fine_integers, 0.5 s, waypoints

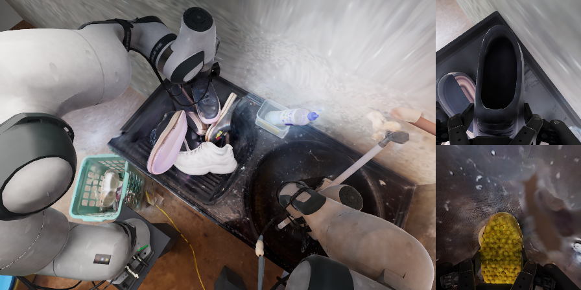R 477 -275 660, 1 0 -100, 66 -75 1, 60. L 631 337 904, 18 19 -97, 78 -62 2, 77. Camera 229 6 1572, 30 18 -94, 54 -84 1
47711,-27475,66002,29314,11063,144,5981,63134,33734,90422,-27259,-13196,-3711,7717

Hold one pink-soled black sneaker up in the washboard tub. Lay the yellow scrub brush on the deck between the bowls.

46687,-26324,76999,29441,10942,29,1936,61980,34005,101900,-27156,-13033,-3601,3705
